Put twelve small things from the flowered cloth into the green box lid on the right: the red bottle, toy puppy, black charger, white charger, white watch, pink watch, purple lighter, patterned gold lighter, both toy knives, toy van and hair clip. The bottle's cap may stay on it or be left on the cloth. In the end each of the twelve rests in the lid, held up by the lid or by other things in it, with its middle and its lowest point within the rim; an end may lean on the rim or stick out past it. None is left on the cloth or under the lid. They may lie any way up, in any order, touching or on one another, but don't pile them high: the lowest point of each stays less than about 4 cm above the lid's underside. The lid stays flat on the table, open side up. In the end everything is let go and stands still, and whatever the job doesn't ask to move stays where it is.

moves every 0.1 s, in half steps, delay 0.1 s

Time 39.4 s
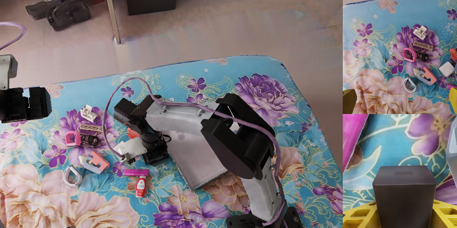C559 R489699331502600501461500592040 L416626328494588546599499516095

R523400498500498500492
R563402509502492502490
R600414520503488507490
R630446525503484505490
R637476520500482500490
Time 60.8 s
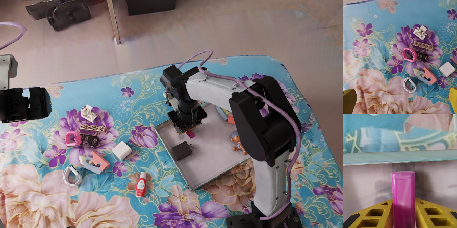C559 R513699350502600500588499548019 L416626328494588546599499516094

R502498500500500500509
R505476497498500498500
R505456493
R497430485498502498500
R485408481500506500500
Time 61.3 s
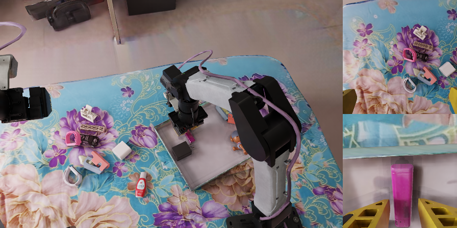C559 R513698349503600498588498548028 L416626328494588546599499516094

R455406447504518503500
R432416413506532503500
R416442377504548503524
R412462367502564502524
R417480363500574502514
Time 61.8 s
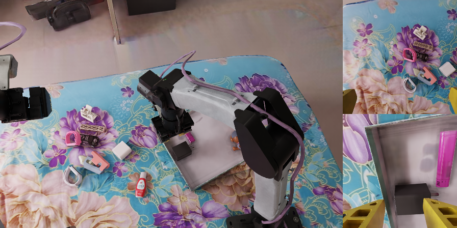C559 R500686335503600500592498539045 L416626328494588546599499516094

R420486368500582502500
R427484383500576502500
R433484397500568502500
R448484430500554502500
R458488450500542502500
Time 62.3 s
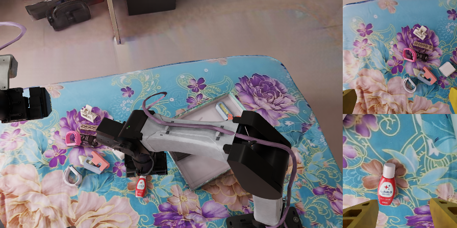C559 R483685309503600500600498505052 L416626328494588546599499516094

R482494476498530500500
R494492491498520500500
R498492500498512500500
R498490500498506500500
R498490500
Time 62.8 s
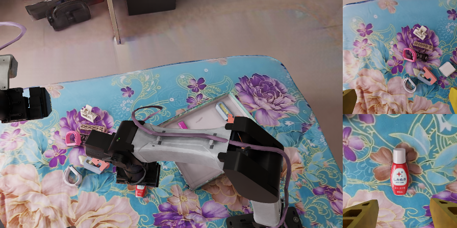C559 R479685304502600500600498490052 L416626328494588546599499516094

R500490500
R500492500
hold
hold
hold
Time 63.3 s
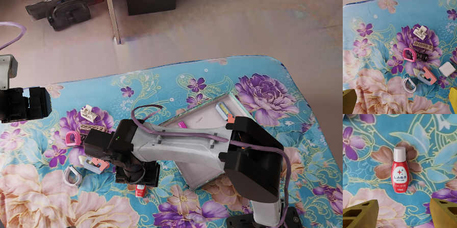C559 R479684304502600499599498489052 L416626328494588546599499516094

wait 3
R489520502502500502500
R479540504503500507500
R481562505503500507500
R487576502
R496572501
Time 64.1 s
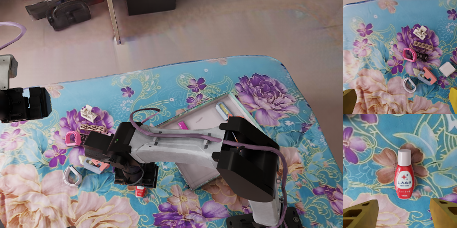C559 R477689304502600499599498489052 L416626328494588546599499516094

R496562501502500502500
R498546500
R502540498500500500500
R504528499
R502520498
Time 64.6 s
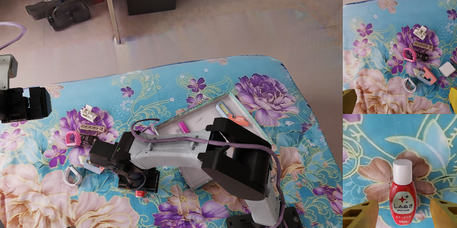C559 R478699304502600499599497489052 L416626328494588546599499516094

R504514499
R504510499
R504510499
R504508499
R502504498
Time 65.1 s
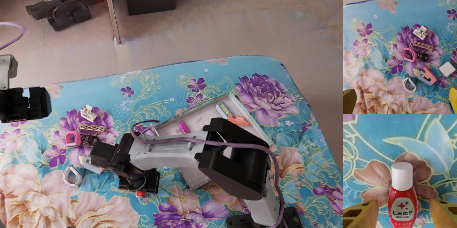C559 R478700304503600499599497489052 L416626328494588546599499516094

hold
hold
hold
hold
R500498500500502500494
R500498500500502500494
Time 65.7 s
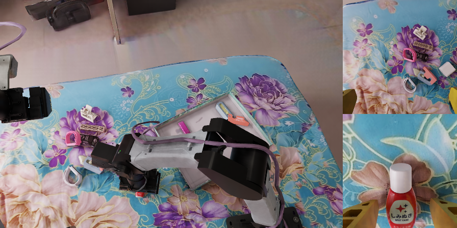C559 R478701304503600499599497489051 L416626328494588546599499516094

R500498500500500500489
R500498500500498500489
R500498500500500500489
R500498500500502500489
R504474499500500498489
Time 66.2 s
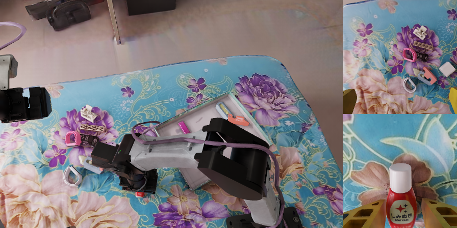C559 R478701304503600499599497489033 L416626328494588546599499516094

R511452498499498496489
R530418505501494496489
R542390514502490500494
R585394533501476504494
R621416552501462506494
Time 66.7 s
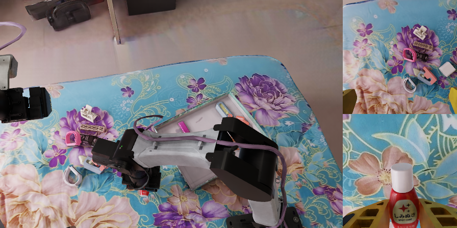C559 R482692304504600498600496491027 L416626328494588546599499516094

R658456559500446500504
R673482555501434496500
R667492552500424498500
R663490555502420500500
R641490552504426503500
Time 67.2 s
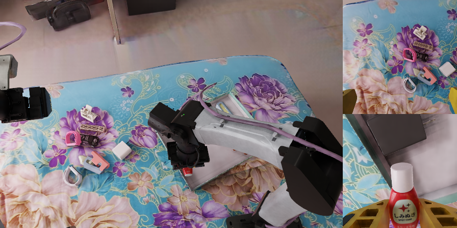C559 R514685316503600498599498515027 L416626328494588546599499516094

R624494546504430503500
R578506532504444501500
R542518524506456501500
R512538514506470503500
R501552516508480503500
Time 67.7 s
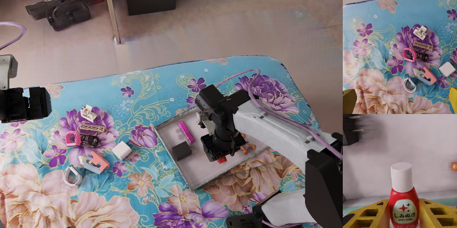C559 R535687323502600499591499542027 L416626328494588546599499516094

R497556516508490503500
R495556515506494503500
R498544514506496503500
R500536510504496501500
R498520510
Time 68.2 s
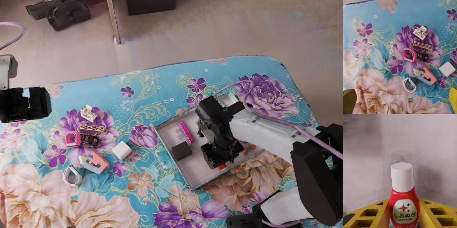C559 R536697322502600498588499547027 L416626328494588546599499516094

R498512510
R498504510
R501502508
R501502506
R501502506
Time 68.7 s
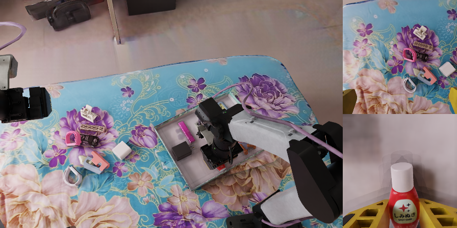C559 R536699323502600499588499547027 L416626328494588546599499516094

R501502504
R503502505
R504502503
hold
hold
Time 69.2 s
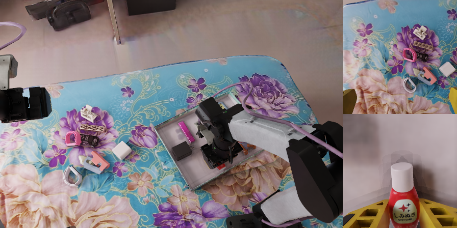C559 R536699323502600500588498548027 L416626328494588546599499516094

hold
hold
R500500500500500502514 L514510511501508504470
R500498500500500500509 L527520519501514508470
R503474492496500499500 L560554527494530513485
R504450487494500497500 L584574529491540519500
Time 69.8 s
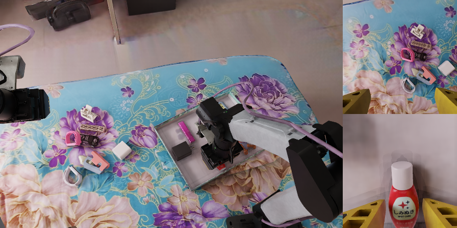C559 R536699323502600500588498548037 L420629330495589545599500510065

R510396492496502499500 L601596526484550520500
R512350502 L603602526480552521500
R538326513509508506500 L597610525478552519500
R564326507509510506500 L597622527473554517500
R597346505513516508500 L591636524469554515500
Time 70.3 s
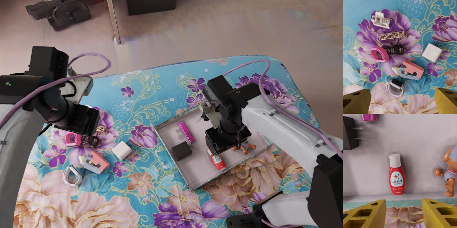C559 R538677328499600505590498544036 L443650334502595530596507473065

R606358509516518511500 L587640524467554512500
R611368518525520519500 L567632514468550510500
R603370526532518526500 L552622507470546507500
R595370535535514531500 L526596490473536505500
R588368542538510535500 L512574478473530503500
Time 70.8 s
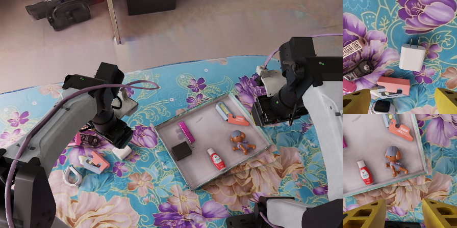C559 R564650335495597524598500521036 L458677337500600506582503443065

R573378546535504533500 L506542479480520500500
R561392547531500532500 L503522482486512500500
R534414539526494525500 L503512484490508498500
R515430531523490520500 L503508484492506499500
R493454515516490515500 L503508484492504499500
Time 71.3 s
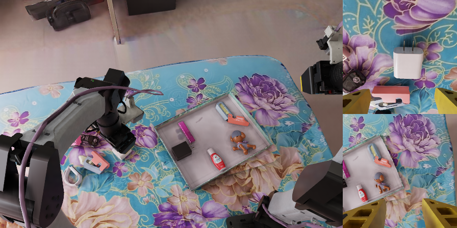C559 R584630345487589543599510510036 L459683336500600500576500436065

R483470505510490512500 L503508484492504499500
R479482502508492510500 L500508486492502499500
R481484503507494507500 L500508488494502501500
R485484503507496507500 L500506490
R487484504507496507500 L499504492
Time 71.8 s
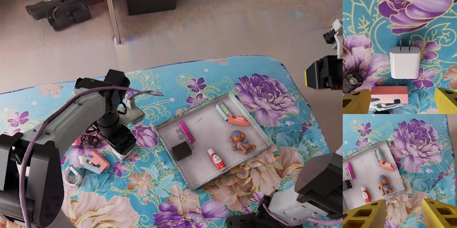C559 R584627346482588545598514513036 L460684336501600498575498434065

R489486504507498505500 L499500496
R493490503
R498494502
R500496502
hold
